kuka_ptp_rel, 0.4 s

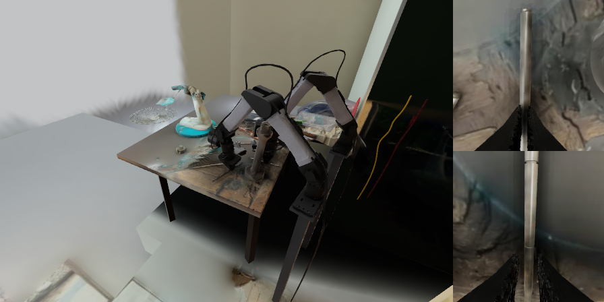R joints 38 130 71 -26 -2 25, 302 10 16, 5 7 -100, 22 -97 -6, 20. L joints -1 138 85 -37 13 93, 409 184 14, -2 -24 -97, -100 7 0, 7. Camera -78 815 645, 53 -64 -55, -77 -64 0

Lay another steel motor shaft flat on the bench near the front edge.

R: PTP_REL {A1 -0.55, A2 -4.65, A3 1.20, A4 -6.05, A5 0.05, A6 -0.78}
R: GRIP(20.9)
L: PTP_REL {A1 0.06, A2 0.23, A3 0.25, A4 -0.03, A5 0.02, A6 0.07}
L: GRIP(0.0)
